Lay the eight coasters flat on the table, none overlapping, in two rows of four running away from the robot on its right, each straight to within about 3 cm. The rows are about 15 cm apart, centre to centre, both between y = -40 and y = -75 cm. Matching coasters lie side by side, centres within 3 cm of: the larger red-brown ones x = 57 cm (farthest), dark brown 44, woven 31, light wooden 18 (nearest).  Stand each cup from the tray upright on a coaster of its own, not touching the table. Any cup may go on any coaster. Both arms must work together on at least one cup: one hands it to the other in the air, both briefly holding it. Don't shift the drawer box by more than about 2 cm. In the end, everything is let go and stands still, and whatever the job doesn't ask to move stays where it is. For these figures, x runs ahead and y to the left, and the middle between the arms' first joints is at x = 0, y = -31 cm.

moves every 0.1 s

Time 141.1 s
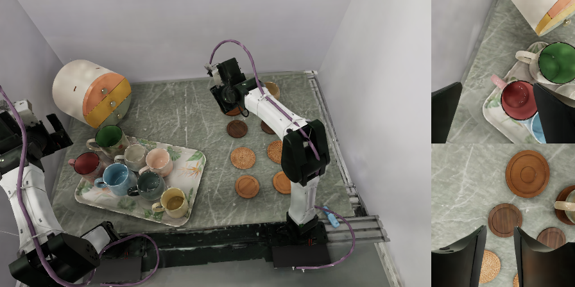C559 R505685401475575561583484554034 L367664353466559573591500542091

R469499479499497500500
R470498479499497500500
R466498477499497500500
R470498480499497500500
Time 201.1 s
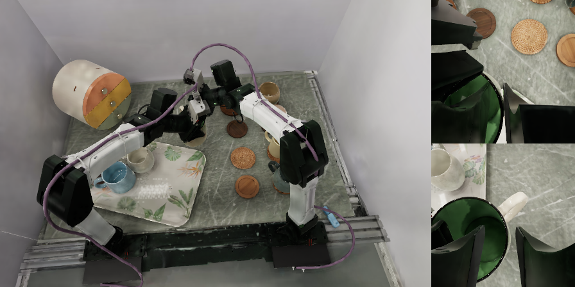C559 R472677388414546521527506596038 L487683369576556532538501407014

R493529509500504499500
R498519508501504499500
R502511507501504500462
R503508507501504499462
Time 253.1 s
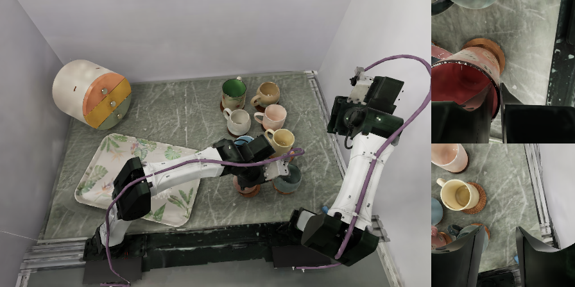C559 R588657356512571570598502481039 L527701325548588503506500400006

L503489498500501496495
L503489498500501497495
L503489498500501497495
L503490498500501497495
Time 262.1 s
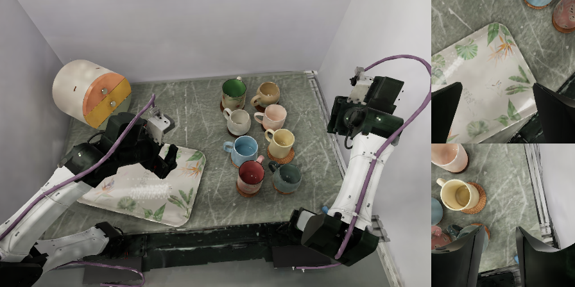C559 R588657356512571570598502481039 L460666339550568553573500432090

hold
hold
hold
hold
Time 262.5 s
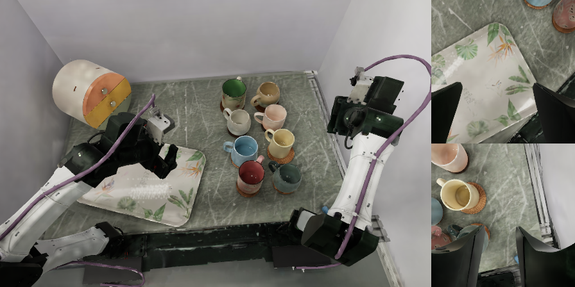C559 R588657356512571570598502481039 L460666339550568553573500432090

done
